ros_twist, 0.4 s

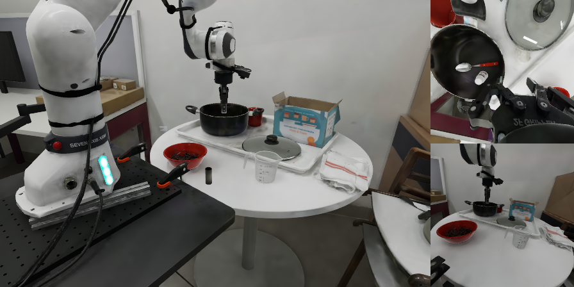R 631 104 153, 0 -1 -100, -72 -69 1, 66. Camera -217 -611 482, 68 61 -40, 67 -74 0

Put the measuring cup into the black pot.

twist: {linear: {x: -0.059, y: -0.106, z: -0.001}, angular: {x: 0.02, y: -0.03, z: -0.16}}
gripper: {position: 0.072}
